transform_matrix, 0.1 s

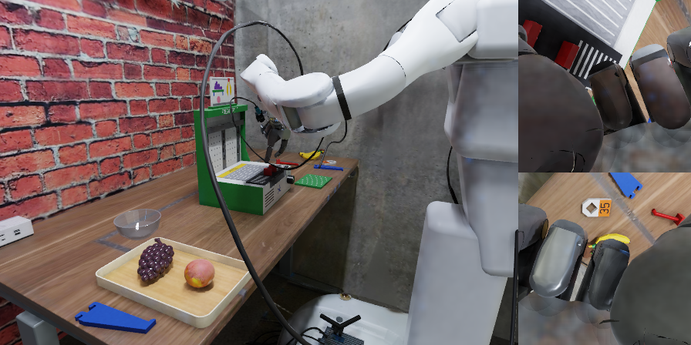R 319 -529 325, 30 49 -82, -27 87 42, 94, tips -33 -104 249, -34 -216 249, -3 -137 150, 18 -140 143, 34 -152 127. L 505 17 166, 50 3 -87, 9 -100 1, 75, tips -55 123 240, -56 211 239, -19 146 142, 0 150 132, 19 159 122. Camera 42 970 418, 45 -85 -28, -88 -47 0
right matrix: -0.913 -0.274 0.301 0.319 -0.099 0.867 0.488 -0.529 -0.395 0.416 -0.819 0.325; gripper: 0.094; thumb: -0.033 -0.104 0.249; index: -0.034 -0.216 0.249; middle: -0.003 -0.137 0.150; ring: 0.018 -0.140 0.143; little: 0.034 -0.152 0.127
left matrix: 0.863 0.089 0.497 0.505 0.083 -0.996 0.035 0.017 0.498 0.011 -0.867 0.166; gripper: 0.075; thumb: -0.055 0.123 0.240; index: -0.056 0.211 0.239; middle: -0.019 0.146 0.142; ring: 0.000 0.150 0.132; little: 0.019 0.159 0.122

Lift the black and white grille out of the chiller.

right matrix: -0.913 -0.274 0.301 0.319 -0.099 0.867 0.489 -0.529 -0.395 0.417 -0.819 0.324
left matrix: 0.861 0.082 0.501 0.505 0.072 -0.997 0.038 0.016 0.503 0.003 -0.864 0.158; gripper: 0.078
